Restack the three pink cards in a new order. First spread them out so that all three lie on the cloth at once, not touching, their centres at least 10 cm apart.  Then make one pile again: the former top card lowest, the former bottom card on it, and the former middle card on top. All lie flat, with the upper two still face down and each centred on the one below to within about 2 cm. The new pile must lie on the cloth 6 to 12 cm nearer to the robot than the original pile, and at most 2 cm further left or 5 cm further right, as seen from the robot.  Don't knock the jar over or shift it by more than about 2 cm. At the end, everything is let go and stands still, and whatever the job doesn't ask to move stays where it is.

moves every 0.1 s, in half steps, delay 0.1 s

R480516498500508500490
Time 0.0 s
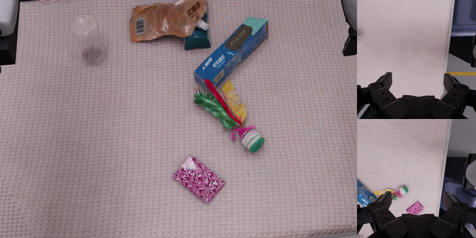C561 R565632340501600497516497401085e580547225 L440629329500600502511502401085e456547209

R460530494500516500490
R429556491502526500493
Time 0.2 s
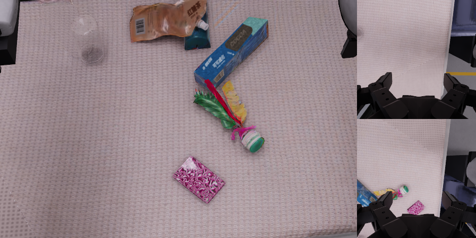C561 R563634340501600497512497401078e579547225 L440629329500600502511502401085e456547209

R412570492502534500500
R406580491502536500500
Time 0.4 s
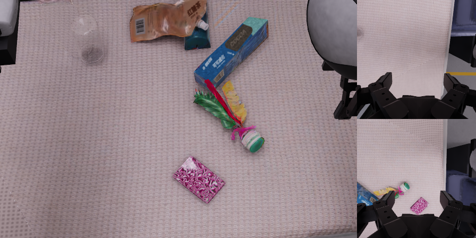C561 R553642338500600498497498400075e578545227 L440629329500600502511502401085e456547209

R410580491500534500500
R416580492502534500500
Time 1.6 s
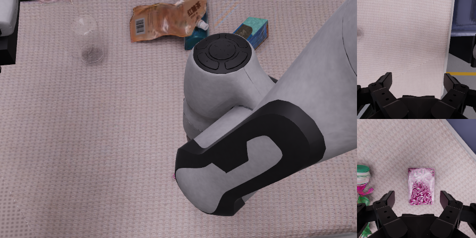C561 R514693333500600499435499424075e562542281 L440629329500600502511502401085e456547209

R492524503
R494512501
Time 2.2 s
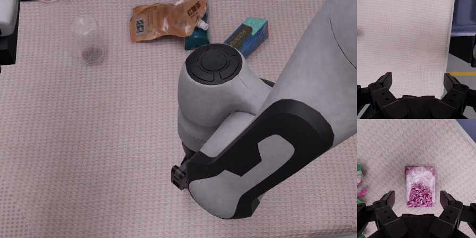C561 R512697333500600500434499425075e562544289 L440629329500600502511502401085e456547209

R500506498
R498512498
R496514498
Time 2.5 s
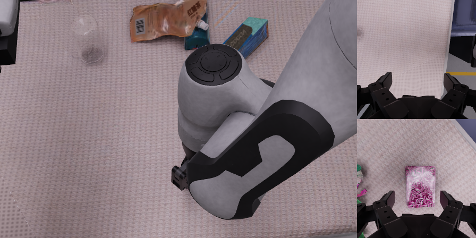C561 R512698333500600500434500425075e561545289 L440629329500600502511502401085e456547209

R496514500500498500500
R496512500
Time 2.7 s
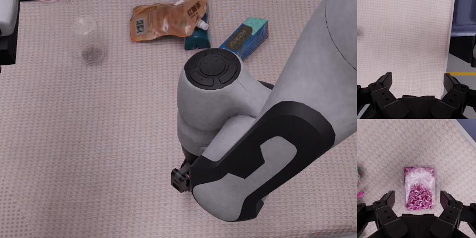C561 R512699333500600499434500424075e561545291 L440629329500600502511502401085e456547209

R496510498
R494512497
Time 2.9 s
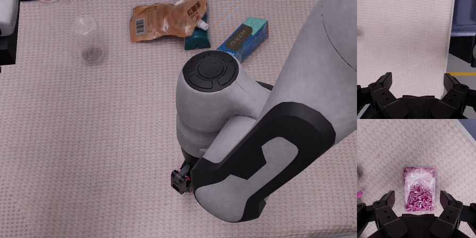C561 R512700333500600500435500424075e561546292 L440629329500600502511502401085e456547209

R496512500
R496512500500498500500
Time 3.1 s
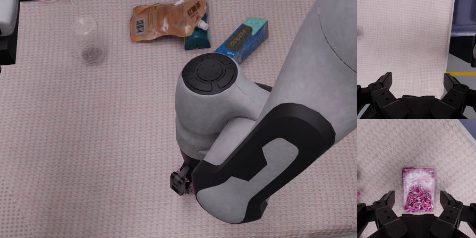C561 R512702332500600500435500424075e560547293 L440629329500600502511502401085e456547209

R498512502
R498514502
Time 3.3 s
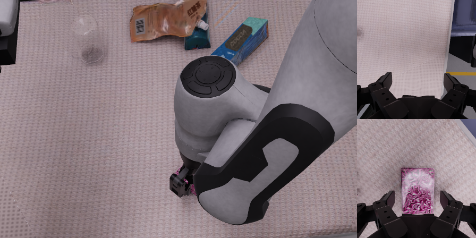C561 R511703332501600499436500424075e560547294 L440629329500600502511502401085e456547209

R496512500
R496514500
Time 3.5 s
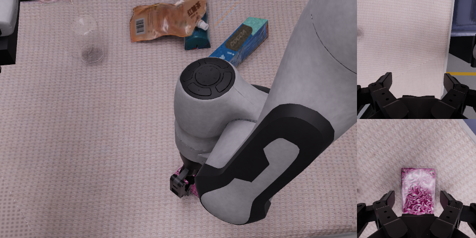C561 R511704332501600499436500423075e559548295 L440629329500600502511502401085e456547209

R498512502
R500512502
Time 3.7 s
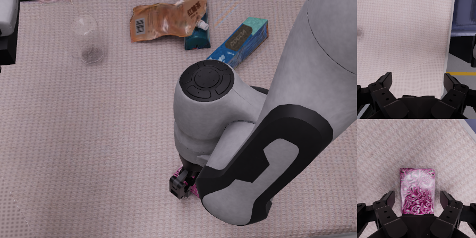C561 R511705332501600499436500423075e558548297 L440629329500600502511502401085e456547209

R498512502
R498512502e482506502
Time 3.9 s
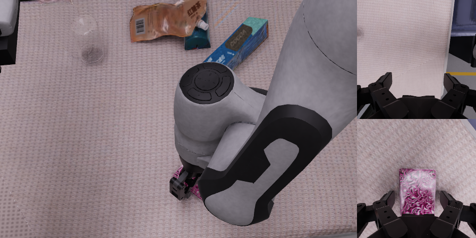C561 R511706332501600499436500423075e557549298 L440629329500600502511502401085e456547209

R498512500e480506500
R498514500
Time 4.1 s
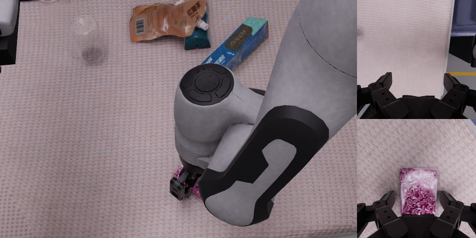C561 R511707332501600500436500423075e557550298 L440629329500600502511502401085e456547209

R500500500
hold
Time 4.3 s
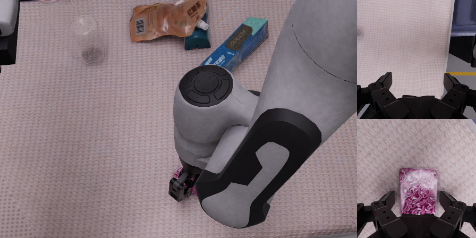C561 R511707332501600500436500423075e555550297 L440629329500600502511502401085e456547209

hold
hold
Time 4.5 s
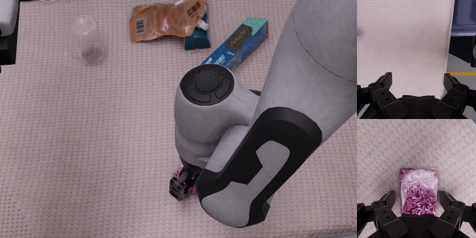C561 R511707332501600500436500423075e556550297 L440629329500600502511502401085e456547209

hold
hold
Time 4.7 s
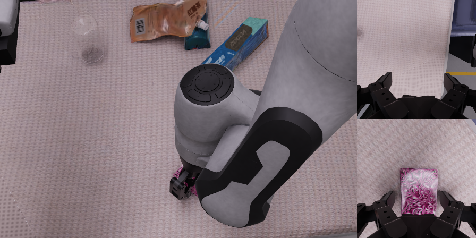C561 R511707333501600500436500423075e556549297 L440629329500600502511502401085e456547209

R498492496
R496482496
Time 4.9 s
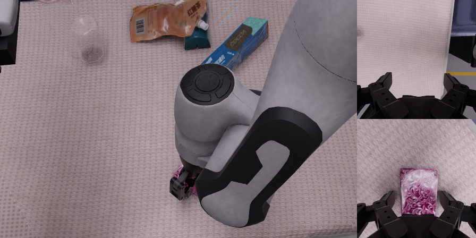C561 R511707332500600500436500424075e556549297 L440629329500600502511502401085e456547209

R498482496
R500486500
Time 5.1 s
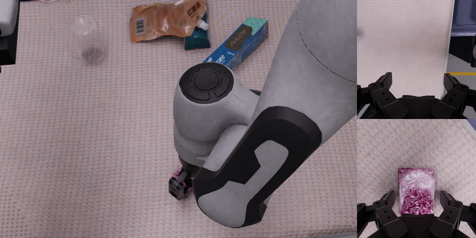C561 R511705332500600499436500423075e557548296 L440629329500600502511502401085e456547209

R502496500500502500481
R502496502500502500481
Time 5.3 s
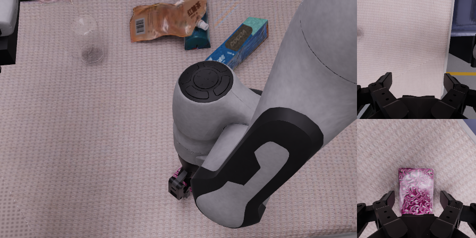C561 R511704332501600499435500424073e557548295 L440629329500600502511502401085e456547209

R502496502500500500484
R500496502502500500493
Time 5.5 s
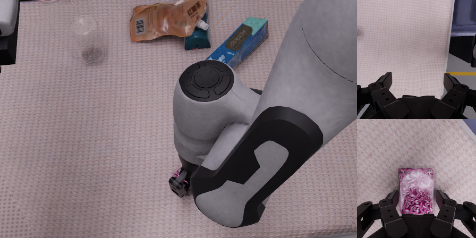C561 R511704332500600499435500424059e557548295 L440629329500600502511502401085e456547209

hold
hold
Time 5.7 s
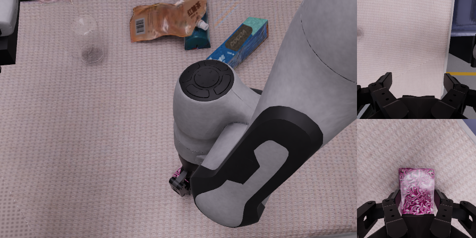C561 R511704332500600499435500424055e557548295 L440629329500600502511502401085e456547209

hold
hold
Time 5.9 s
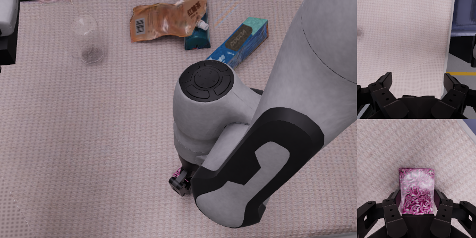C561 R511704332500600500435500424055e557548294 L440629329500600502511502401085e456547209

hold
hold
R500502500
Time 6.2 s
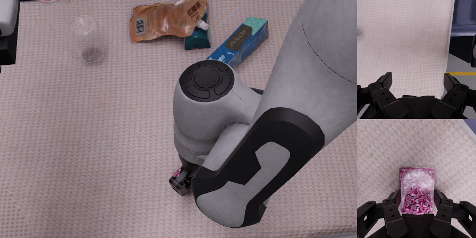C561 R511704332500600500435500424055e557548294 L440629329500600502511502401085e456547209

R500504500
hold
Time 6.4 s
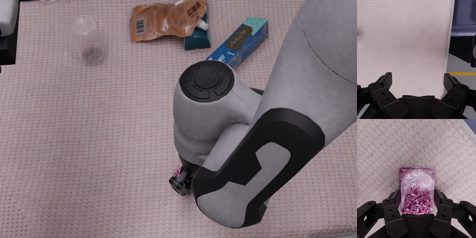C561 R511704332500600500435500424055e557548294 L440629329500600502511502401085e456547209

hold
hold
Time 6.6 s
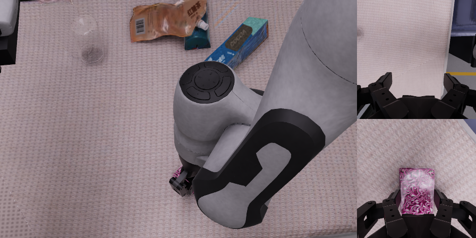C561 R511704332500600500435500424055e557548295 L440629329500600502511502401085e456547209

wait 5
R500500500500500500492
R500500500500502500492
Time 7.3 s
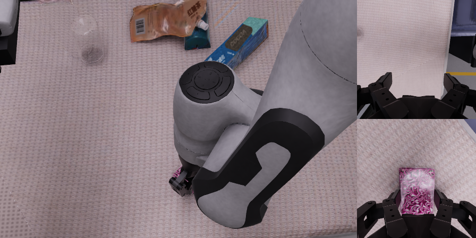C561 R511704332500600500435500424053e557548295 L440629329500600502511502401085e456547209

R500500498498502500494
R500502498498500500495
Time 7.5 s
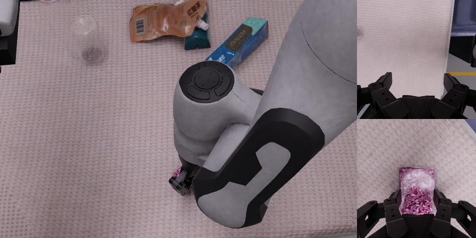C561 R511704332500600500434500425052e557548295 L440629329500600502511502401085e456547209

R500502498498500500495
hold
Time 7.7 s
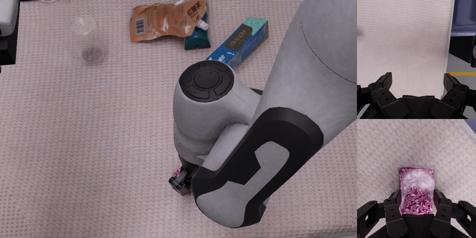C561 R511704332500600500435500424052e557548295 L440629329500600502511502401085e456547209

hold
R505486490500486500468
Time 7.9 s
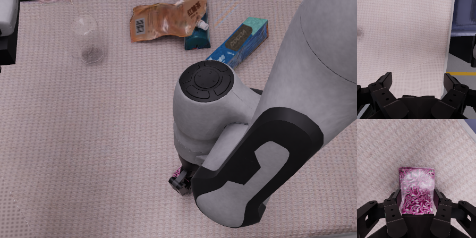C561 R511704332500600500435500424052e557548295 L440629329500600502511502401085e456547209

R510472483498474500490
R528462458498456500490
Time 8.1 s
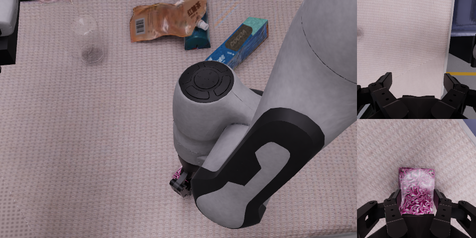C561 R511703331500600499440500420052e558547293 L440629329500600502511502401085e456547209

R540466438496442500490
R548486416496436500490
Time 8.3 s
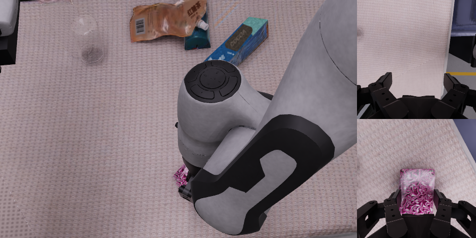C561 R514700326501600498457499410052e560544287 L440629329500600502511502401085e456547209

R548500414496432500490
R538512435498446500490
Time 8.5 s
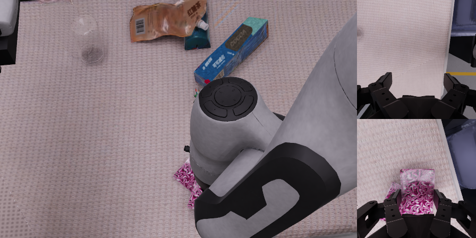C561 R520699315502600497487497401052e561541278 L440629329500600502511502401085e456547209

R528518458500462500490
R512520483500478500490
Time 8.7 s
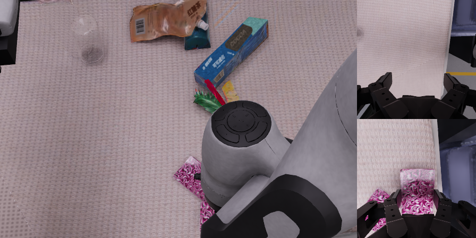C561 R523701310503600497502497400052e560541277 L440629329500600502511502401085e456547209

R509520489500490500490
R506516499
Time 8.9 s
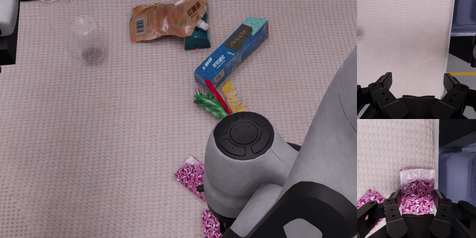C561 R524703309503600496507496400052e561542281 L440629329500600502511502401085e456547209

R502510500
R500504502
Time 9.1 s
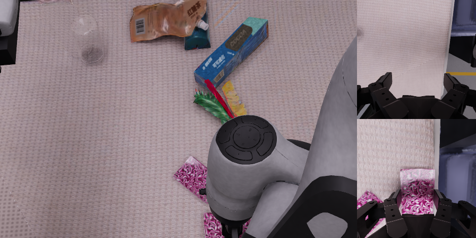C561 R524704308503600497507496400052e561543284 L440629329500600502511502401085e456547209

hold
hold
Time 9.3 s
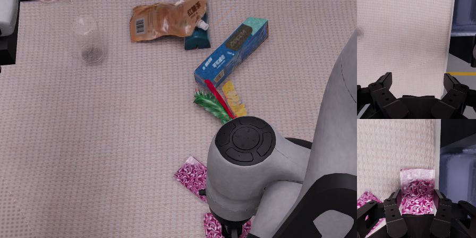C561 R524704309503600497507497400052e561543285 L440629329500600502511502401085e456547209

hold
R500500500500500500517
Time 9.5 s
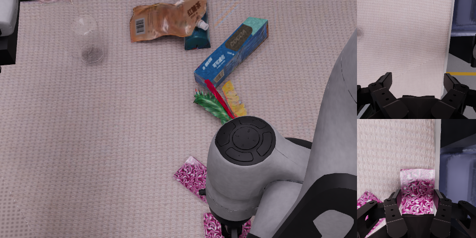C561 R524704309503600497507497400052e561543285 L440629329500600502511502401085e456547209

R500500500500498500517
R495484508500512500517
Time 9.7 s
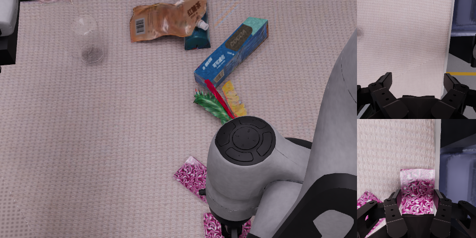C561 R524704309503600497507497400059e561543284 L440629329500600502511502401085e456547209

R492470517502528500510
R480464542502546500500
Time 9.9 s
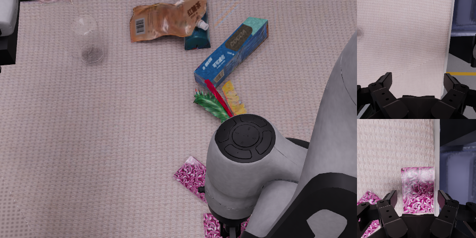C561 R523702311502600497498497400069e561542280 L440629329500600502511502401085e456547209

R466468559502560500500e498496480
R452490580502566502500
